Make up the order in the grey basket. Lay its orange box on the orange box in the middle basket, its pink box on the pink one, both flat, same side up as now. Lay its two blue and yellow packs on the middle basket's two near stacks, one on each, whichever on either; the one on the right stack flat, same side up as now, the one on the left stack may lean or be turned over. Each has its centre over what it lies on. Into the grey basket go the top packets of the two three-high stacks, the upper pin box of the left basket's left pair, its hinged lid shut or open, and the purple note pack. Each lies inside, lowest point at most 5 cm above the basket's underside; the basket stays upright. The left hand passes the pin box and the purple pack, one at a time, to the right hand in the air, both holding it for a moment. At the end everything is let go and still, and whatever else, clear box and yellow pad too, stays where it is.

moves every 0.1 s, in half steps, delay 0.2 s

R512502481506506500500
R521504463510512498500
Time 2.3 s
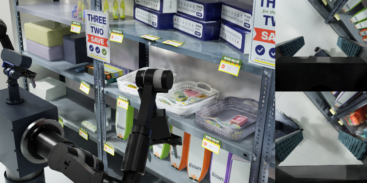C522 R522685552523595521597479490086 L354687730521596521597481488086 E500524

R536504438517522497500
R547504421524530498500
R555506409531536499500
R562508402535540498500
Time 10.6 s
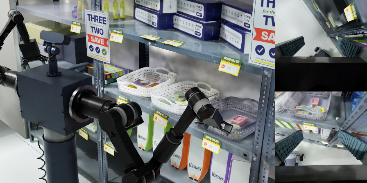C522 R584687613541570558581501441086 L353687801518596524598481503086 E500524

B517508505
B517508505
B517508505
B517508505
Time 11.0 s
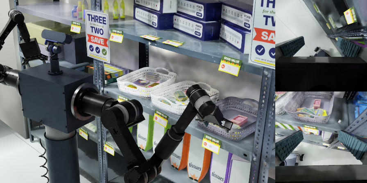C522 R585687620541570558581501442086 L353687806517596524598481505086 E500524

B517508505
B517509506
B517509506
B517509505
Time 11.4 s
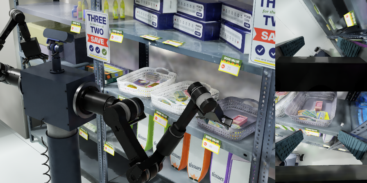C522 R587687626540570559582501443086 L352687810517596524598481505086 E500524

B517508505
B517508505
B517508505
B517508505
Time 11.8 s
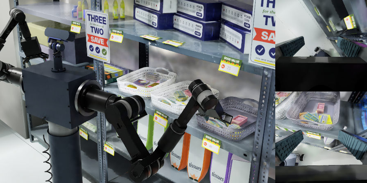C522 R588687634539570559583501444086 L352687815517596524598481507086 E500524

B517508506
B517508505
B517508505
B517509505
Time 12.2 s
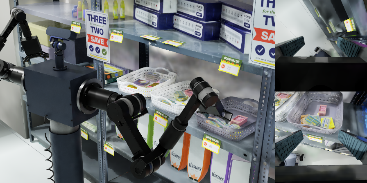C522 R589687641539570559583501444086 L351687819517596524598481508086 E500524

B517509505
B517509505
B517508506
B517508506
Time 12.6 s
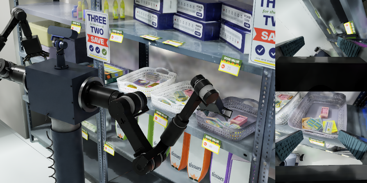C522 R590687647538570560584501445086 L351687823517596525598481508086 E500524

B517508505
B517508505
B517508505
B517508505
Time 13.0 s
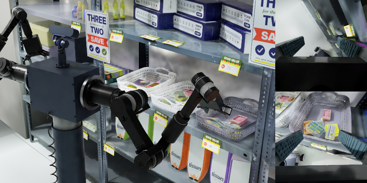C522 R591687654538570560584501446086 L350687827516596525598481509086 E500524

B517508505
B516508505
B516508505
B516508505
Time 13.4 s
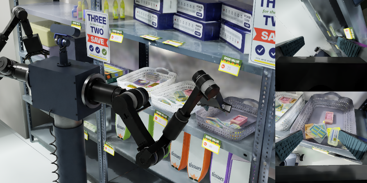C522 R593687661537570561585501447086 L349687832516596525598481511086 E500524

B517509505
B517509506
B517509506
B517508505
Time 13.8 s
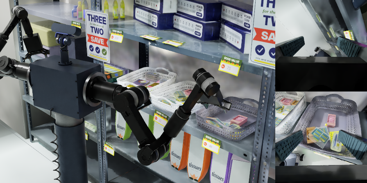C522 R593687668536570561585501448086 L348687837516596525597481511086 E500524

B517508505
B517508505
B517508505
B517508505
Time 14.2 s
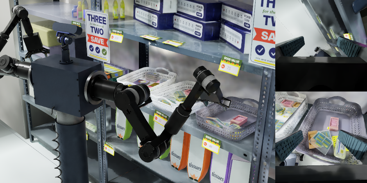C522 R594687675536570561586501449086 L347687841515596525597481512086 E500524

B517508505
B517508505
B513506504
B508504503
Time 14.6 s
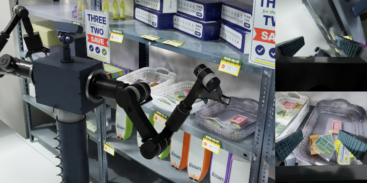C522 R595687681535570562586501449086 L347687845515596525597481513086 E500524

hold
hold
hold
hold
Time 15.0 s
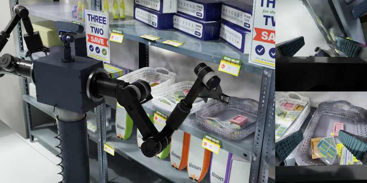C522 R595687684535570562587501450086 L346687847515596525597481514086 E500524

R522512501500508500484
R543522502500516500484
R572536503498524501488
R593546502500530500500
R592548500496526498500
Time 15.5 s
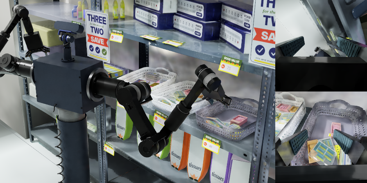C522 R603690685540570559582501443066 L346687847515596525597481514086 E500524

R588546498494520494500
R557538500493512497500
R527532502493504500500
R511516503
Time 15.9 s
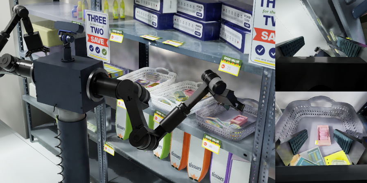C522 R621699686552570550571498429068 L346687847515596525597481514086 E500524

R502506499
hold
hold
R502512496500498500500
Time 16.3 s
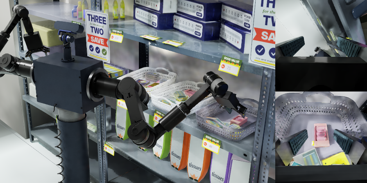C522 R624702686552571547570496429068 L346687847515596525597481514086 E500524

R504522495498496501500
R502522496
R503520501
R504520502
R503520501499500503500
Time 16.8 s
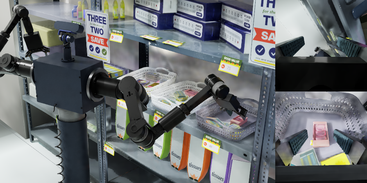C522 R625706685551571548571496430068 L346687847515596525597481514086 E500524

R501516502
R501514502
R501510502498500501473
R500504500498500501473
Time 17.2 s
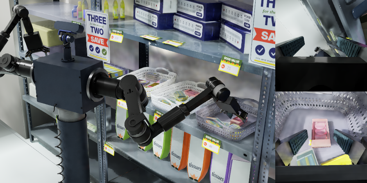C522 R625709686551572548571497430068 L346687847515596525597481514086 E500524

R500500500500500500481
R500500500500500500492
R500500500500500500492
R500500500500500500492
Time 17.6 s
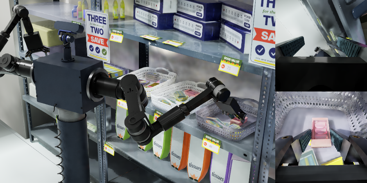C522 R625710686550572548571497430049 L346687847515596525597481514086 E500524

R498484497
R496468493502500499490
R487456510507496496490
R479452523511492495490
R469446557522478494490
R461438590529466489490
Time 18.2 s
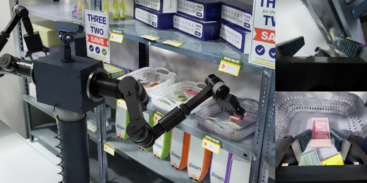C522 R622702687550570552573498432049 L346687847515596525597481514086 E500524

R458442603529464489490
R458448608530462491490
R452462609523462495490
R447474612518462498490
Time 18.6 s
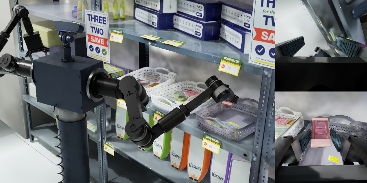C522 R614690706539553575588503452049 L346687847515596525597481514086 E500524

R441488618509458499490
R438500618501458502490
R435506620494454499490
R432516619488452496490
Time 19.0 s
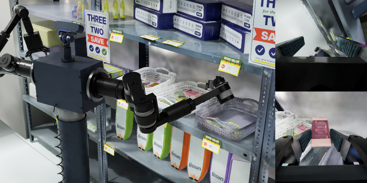C522 R601684734511544589599504485049 L346687847515596525597481514086 E500524

R431528617480452494490
R432538615475454494490
R437536604476462491490
R443532594478468490490
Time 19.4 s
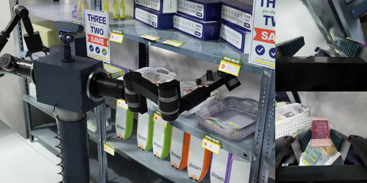C522 R590689756486553583599501516049 L346687847515596525597481514086 E500524

R463526565487480489490
R476522541492490491490
R490512518497496495490
R496502505
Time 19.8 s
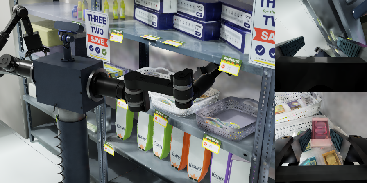C522 R579696774475566571593497536049 L346687847515596525597481514086 E500524

hold
hold
hold
hold
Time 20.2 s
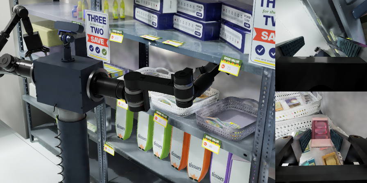C522 R579696774475566571593496536049 L346687847515596525597481514086 E500524

R497514499498500501490
R495530499497500499490
R496530500
R499526503497500499490
R499516503497500499514
R498504501499500498513
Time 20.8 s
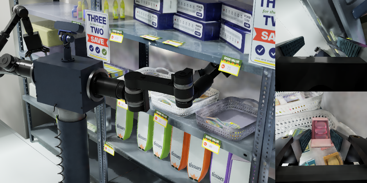C522 R578701774476567570593497536049 L346687847515596525597481514086 E500524

R500500500500500500511
hold
hold
hold
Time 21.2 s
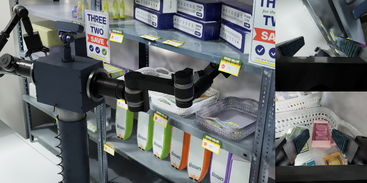C522 R578702775476568569593496536060 L346687847515596525597481514086 E500524

hold
R501482497
R501464495503500501500
R481472488505500504500
R462486481504502507500
R448496473500516507500
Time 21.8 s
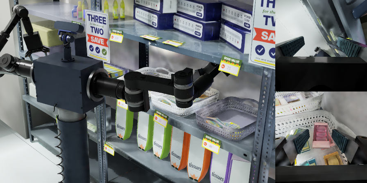C522 R577699774475567570593497536060 L346687847515596525597481514086 E500524

R440500466499528505500
R440502464496526500521
R445504463493524497521
R462508476494512494515
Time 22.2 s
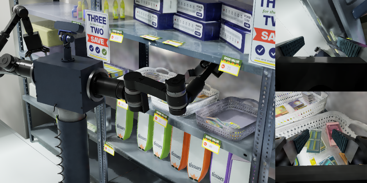C522 R563698766483567572598503521065 L346687847515596525597481514086 E500524

R477512489494500494500
R489508497
hold
hold
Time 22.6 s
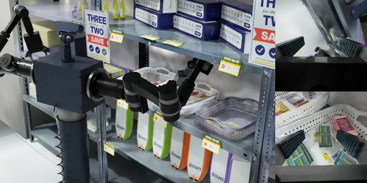C522 R558700763489570570599500516080 L346687847515596525597481514086 E500524

hold
R509506504500498500500
R517512508498494501500
R508518509
R501520509497498499500
